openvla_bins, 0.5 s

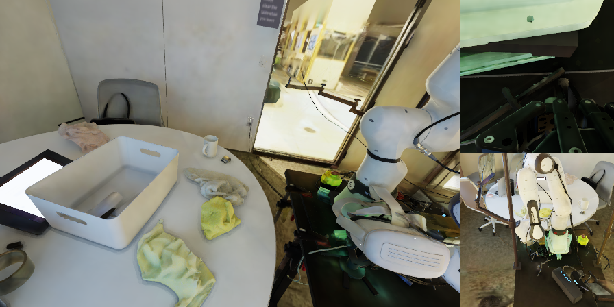R 562 334 607, -5 47 88, 98 18 -5, 11. Camera 594, 14 -84 -53

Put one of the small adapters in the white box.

131 115 114 127 129 127 1
